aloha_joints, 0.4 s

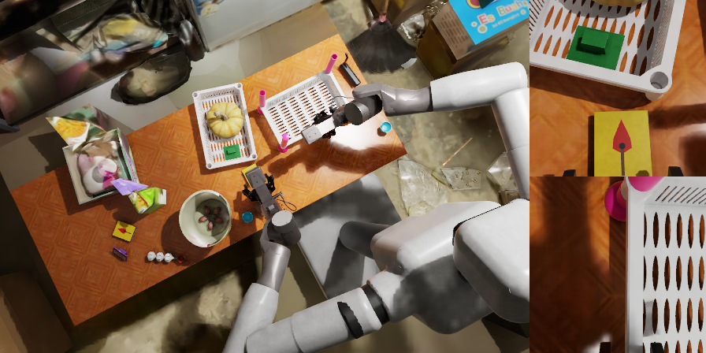R joints 83 18 -114 -81 51 37 23, 442 29 54, 14 31 -94, 99 0 15, 29. L joints -1 70 44 -123 -84 16 48, 374 295 54, 64 1 -77, 1 -100 0, 70. Camera 280 312 1258, 8 -4 -100, -46 -89 0
[-0.019, 1.217, 0.762, -2.152, -1.469, 0.271, 0.840, 0.99, 1.450, 0.312, -1.998, -1.415, 0.889, 0.643, 0.400, 0.41]

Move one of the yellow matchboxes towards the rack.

[-0.087, 1.075, 0.802, -1.977, -1.393, 0.314, 0.777, 1.00, 1.450, 0.312, -1.998, -1.415, 0.889, 0.643, 0.400, 0.43]
